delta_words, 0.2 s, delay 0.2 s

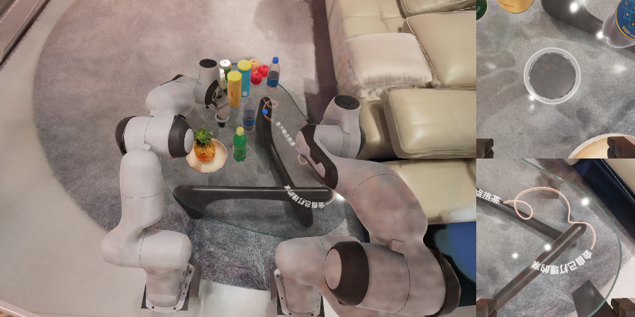R 301 866 531, 0 100 0, 74 0 -67, 78. L -116 1033 874, -1 100 -1, 68 -1 -73, 77. Camera 1175, 0 86 51, 100 0 0

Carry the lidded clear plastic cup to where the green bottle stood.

L right 1 up 1 tipaway 1 open 1
